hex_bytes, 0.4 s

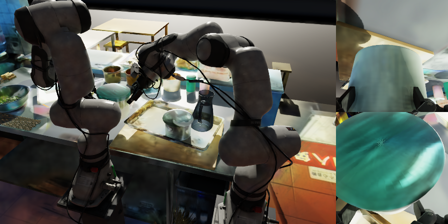R -214 671 1164, -68 73 -8, -11 1 99, 89. L -355 658 1144, 75 66 7, -12 2 99, 89. Camera 865, 0 54 84, 100 0 0

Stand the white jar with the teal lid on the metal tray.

6B880B6978108057E10016767FF9B67FA7DD800001
